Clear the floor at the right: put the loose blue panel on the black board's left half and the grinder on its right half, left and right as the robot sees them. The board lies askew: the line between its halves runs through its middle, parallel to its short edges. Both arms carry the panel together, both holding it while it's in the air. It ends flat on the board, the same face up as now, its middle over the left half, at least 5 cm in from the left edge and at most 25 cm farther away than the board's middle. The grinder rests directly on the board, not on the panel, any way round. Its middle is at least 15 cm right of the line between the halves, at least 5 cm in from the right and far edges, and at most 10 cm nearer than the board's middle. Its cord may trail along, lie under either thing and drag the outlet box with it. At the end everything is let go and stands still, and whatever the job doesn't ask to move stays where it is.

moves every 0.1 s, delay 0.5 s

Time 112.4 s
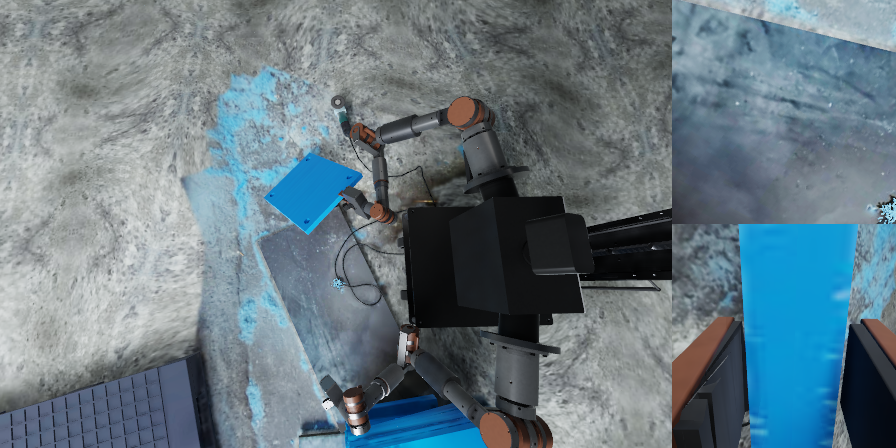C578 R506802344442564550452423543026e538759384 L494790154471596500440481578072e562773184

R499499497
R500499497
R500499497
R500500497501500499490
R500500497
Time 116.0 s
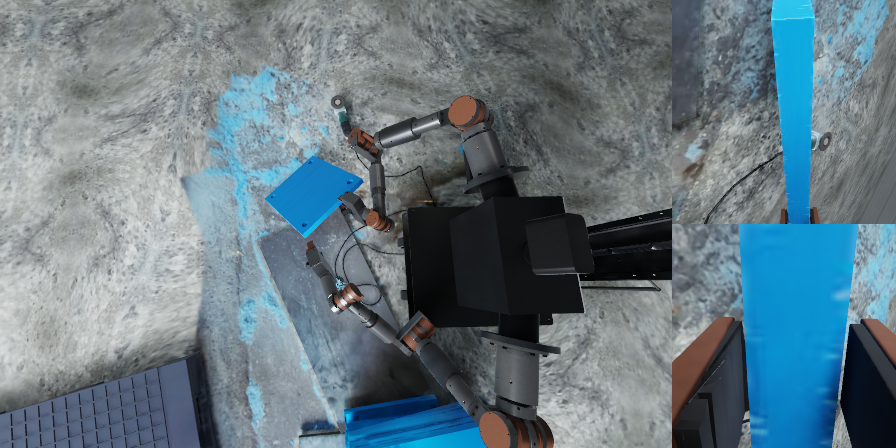C578 R505801339445565552453424546026e535757377 L479788289473562574456424547072e562769197

hold
L498504505500500500486
L496507509500500500486
L496508509e487497490
L496508510500499501500e484497487
L495509509
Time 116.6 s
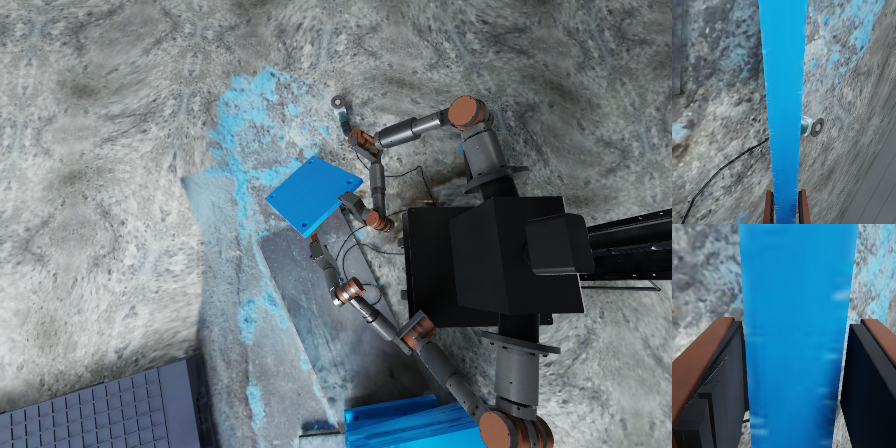C578 R505801339445565552453424546026e535757377 L481788291474561575455424547072e562768197

L495509509499500500500
L497505506e487495492
L497504507499499501500e484494488
L495508507
L496509509
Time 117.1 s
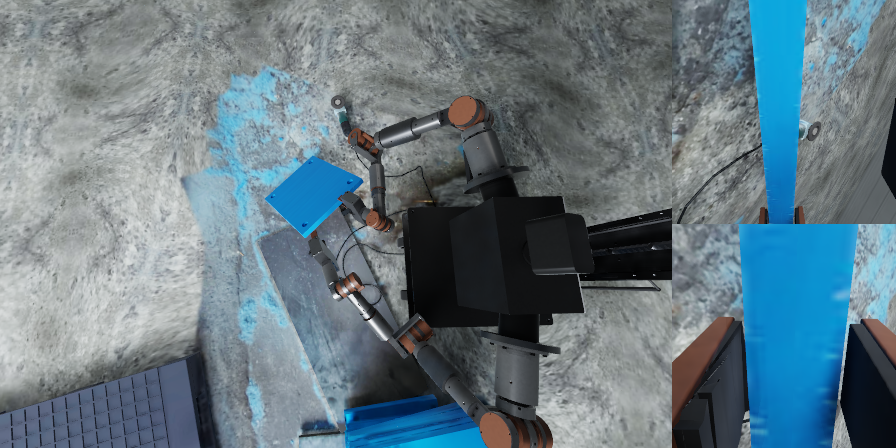C578 R505801339445565552453424546026e535757377 L479792297473561575455423546060e557767194

L496508510
L496507509499499500500e484490495
L496506508e481489491
L496505507
L497505506
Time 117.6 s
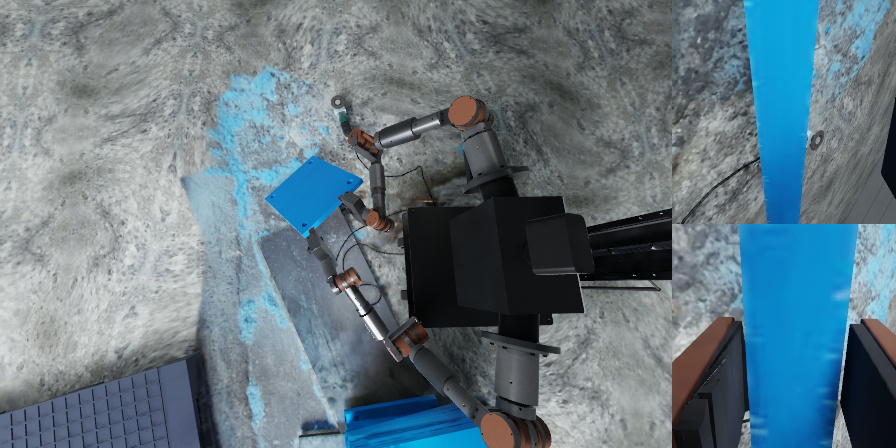C578 R505801339445565552453424546026e535757377 L477796301472562573454424546060e552764193

L497505505500499501500e489492497
L497504506e487490495
L497505503
L498503504
L499503504
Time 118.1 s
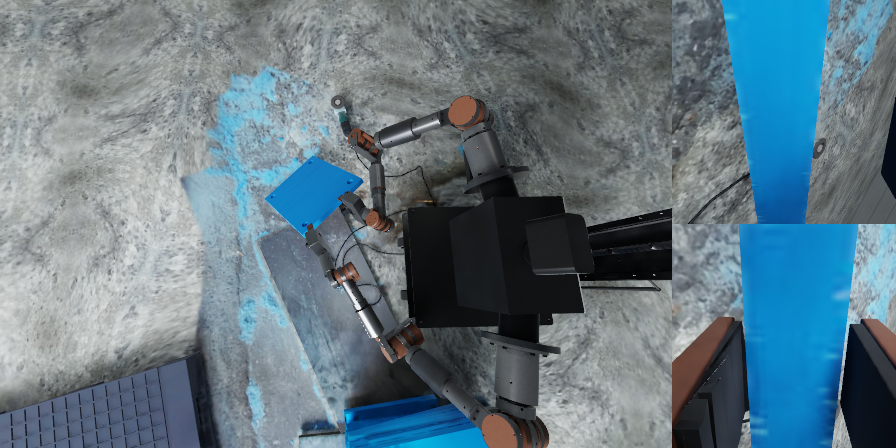C578 R505801339445565552453424546026e535757377 L474799305471562573454424547060e547759193

L498502504499500500500e490490498
L498503503e488489497
L498502502
L499502502
L499502503
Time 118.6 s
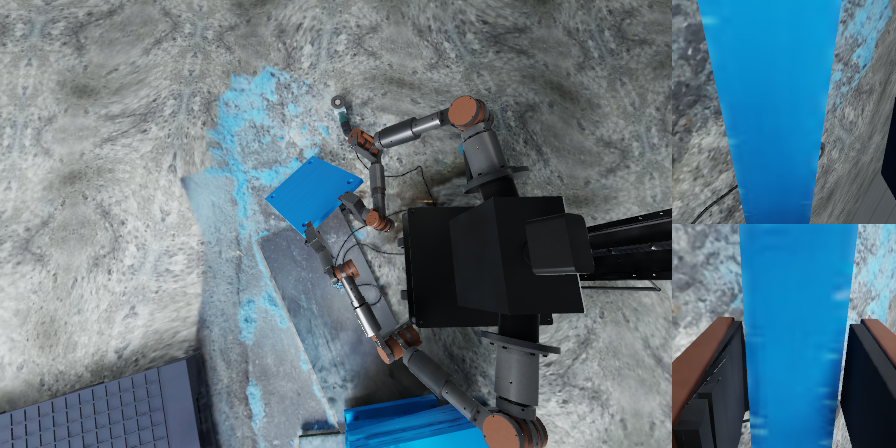C578 R505801339445565552453424546026e535757377 L473801308470562572454424546060e543756193

L499501503
L499501502
L499501502
L500501502500499500500
L499501502
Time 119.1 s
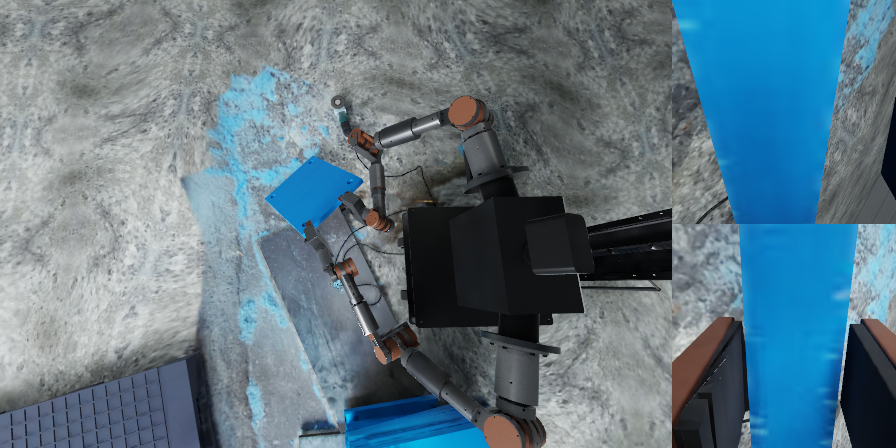C578 R505801339445565552453424546026e535757377 L472803309469563572454424547060e540753194

L499501502e495495499
L500501501e495495499
L500502501
L499502502
L499501502
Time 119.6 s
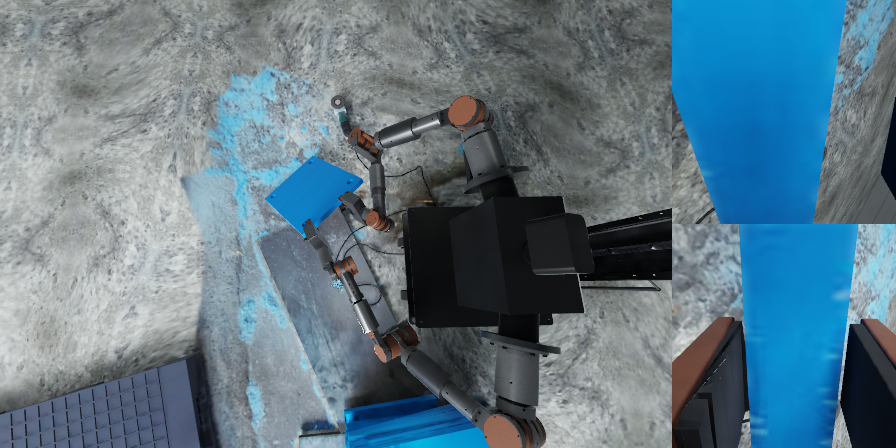C578 R505801339445565552453424546026e535757377 L472803311469563572454424547060e540752195

L499500502
L499501502
hold
hold
hold
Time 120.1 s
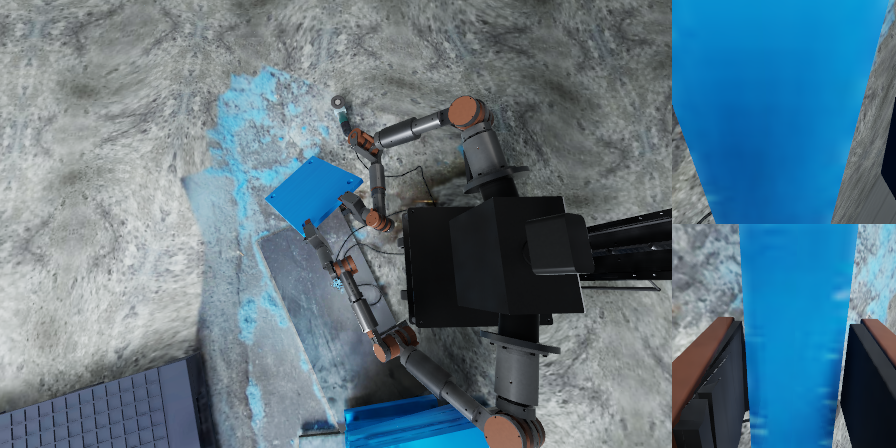C578 R505801339445565552453424546026e535757377 L472804311469563571454424546060e539750196

hold
L500500500499500501460
L500500500499500501460
L500500500500500500463
L501500500500500500475
L500500500500500500476
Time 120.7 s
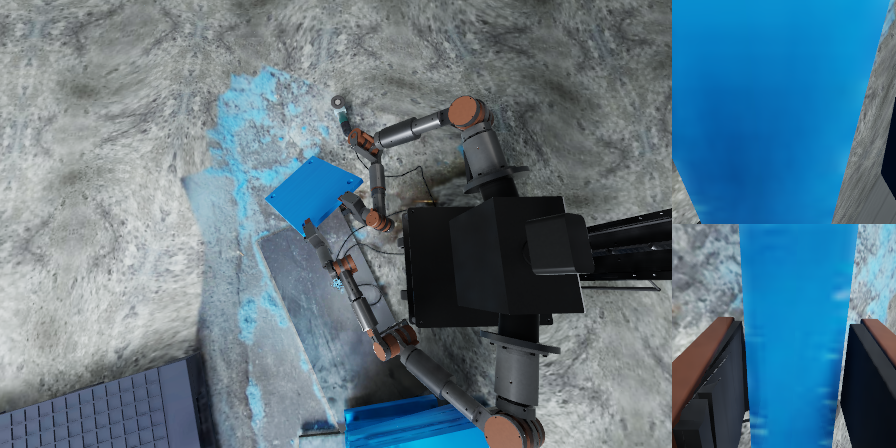C578 R505801339445565552453424546026e535757377 L471805312469563571454424546060e539750197

L500500500500500500476
hold
hold
hold
hold
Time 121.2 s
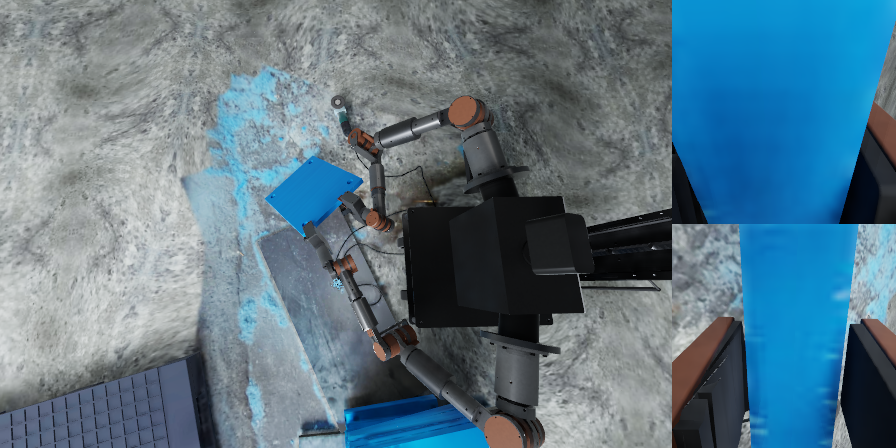C578 R505801339445565553453424545026e535757377 L471805312469563571454425547026e539750197

R500500500499500501522
R500501500500500500522
R500500500498502501511
hold
hold
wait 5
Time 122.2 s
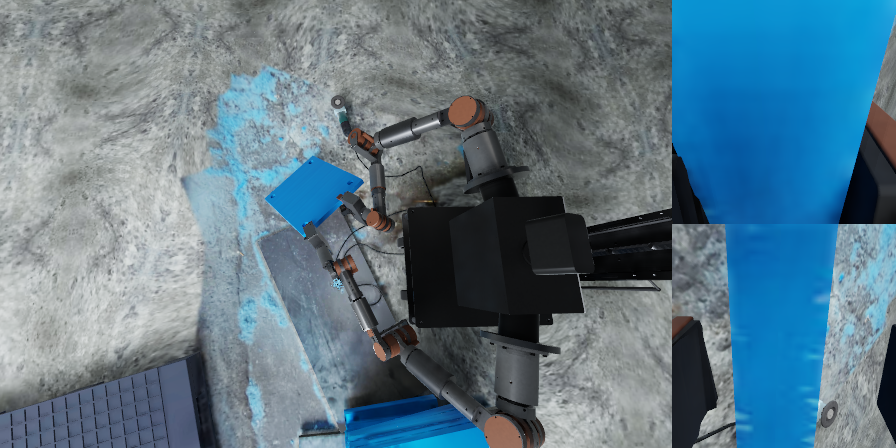C578 R505800339445565552452424544047e535757377 L472806311469564571455425548026e540750197

R499503502499499502500
R499505504498497503500
R499505506498496503500
R499504506498497502500
R500504505498497502500
R500503504498497502500
R500503503
R499503503499499502500
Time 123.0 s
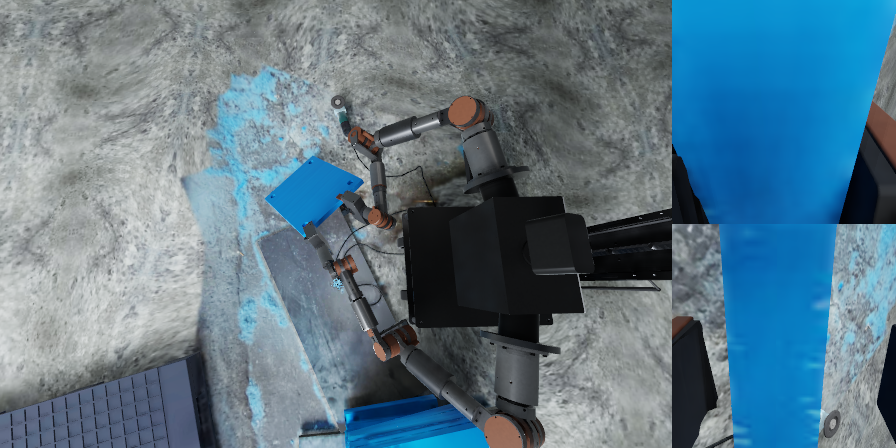C578 R504801340440565548454424545047e536757380 L472806311469564571455425548026e539750197

R500502503499498502500
R500502503499498501500e497496506
R499502502e496495505
R499501502500498501500
R500502502499498501500
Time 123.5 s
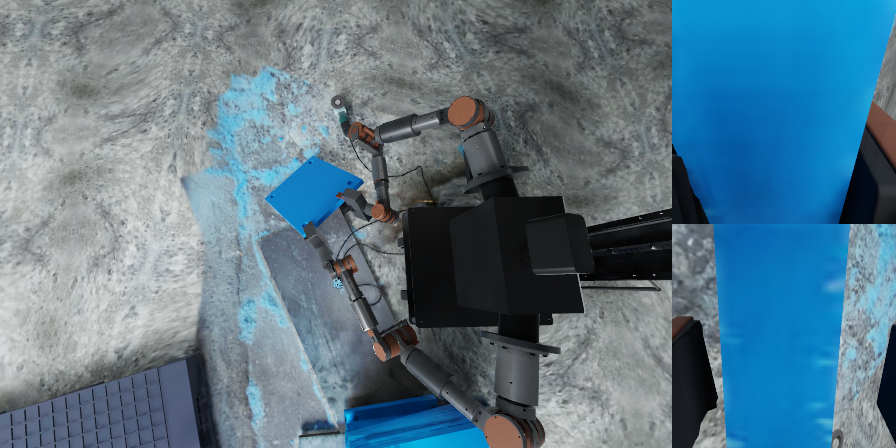C578 R504803341436564543454424546047e536757386 L472806311469564571455425548026e539750197

R500502502
R500502502499499501500
R500502502
R500502502500499501500
R500501502499499502500
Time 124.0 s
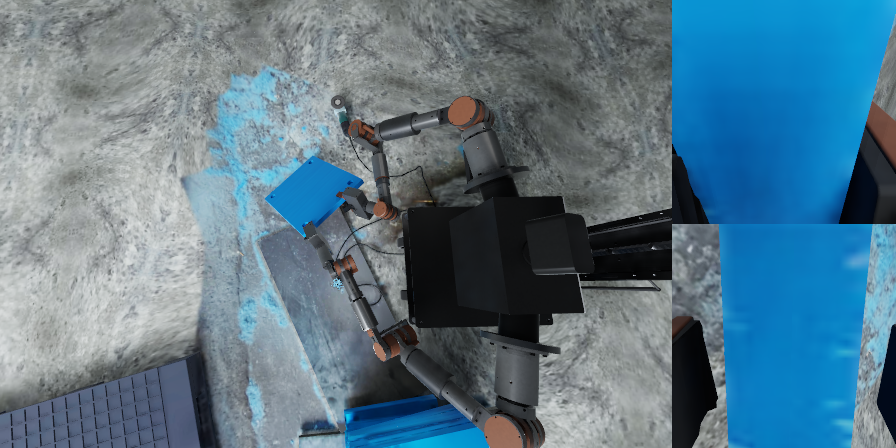C578 R504804342434564540454424546047e536756389 L472806311469564571455425548026e539750197

R500501502e496494504
R500502502500498501500e495493503
R499501501
R499501502499499501500
R499501501
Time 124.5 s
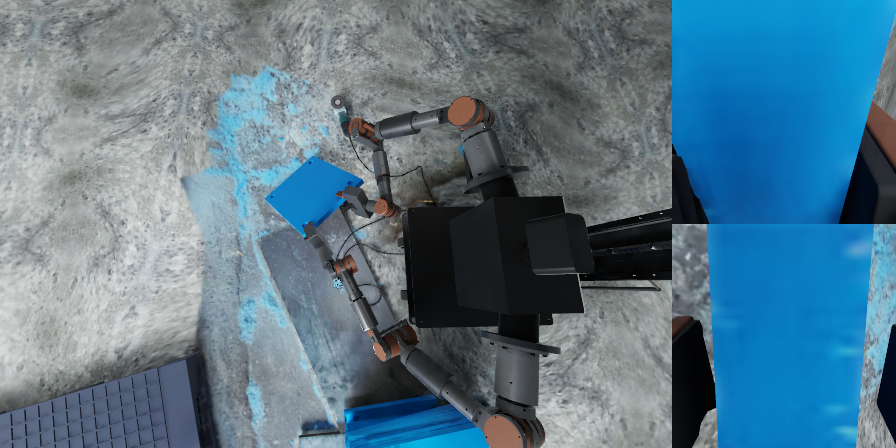C578 R504805343431562537455423546047e536756391 L472806311469564571455425548026e539750197

hold
hold
hold
hold
R500500500500500500460
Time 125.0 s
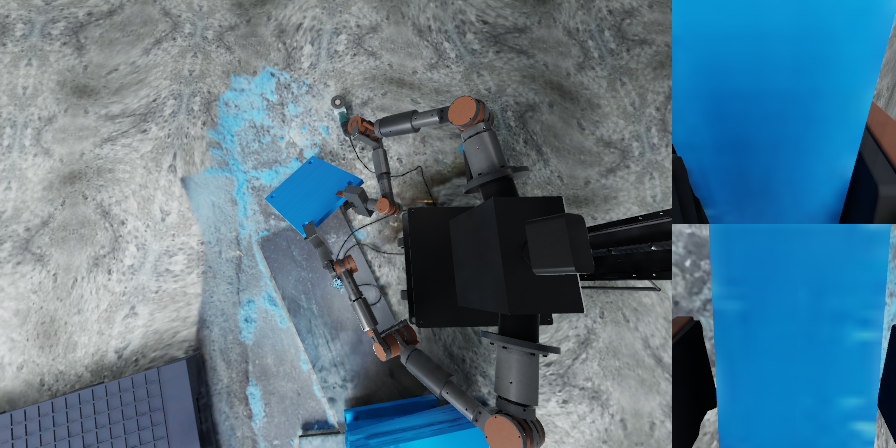C578 R504806344430562535455423546047e535755392 L472806311469564571455425548026e539750197

R500500501500500500460
R500500501500500500474
R500500500500500500474
R500500500500500500474
hold
hold
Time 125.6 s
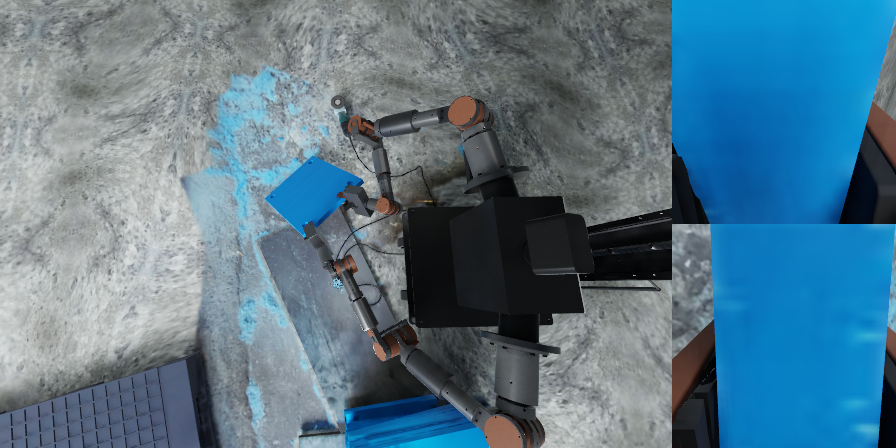C578 R504806344430562535455423545027e535754393 L472806311469564571454425548026e539750197

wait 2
R501495498498500499490 L500494498499500500490
R501490496497500498490 L500489496497500499490
R500489496497500499490 L500487496497500499490
R500489496496500499490 L500486496497499499490
R501489496496500498490 L501487496497499498490
R500489496496501499490e491489500 L500486497497500499490
R500489495496501499490e490488499 L500486496497500499490
